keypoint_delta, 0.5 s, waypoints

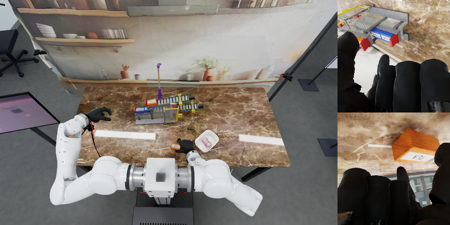R 78 1228 471, -74 64 18, -23 0 -97, 53, tips -9 -106 213, 5 -179 200, -24 -127 100, -12 -128 91, 9 -120 81. L -372 995 574, 89 46 -1, -21 41 89, 45, tips -34 116 205, -20 167 199, -28 125 101, -16 123 93, 2 118 87. Camera 1264, 0 85 53, 100 0 0

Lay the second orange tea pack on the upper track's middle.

R485522506502499504500499495t501499500i501501500 L500500500499502504501498496t501500500i500499500r500500500l500500500
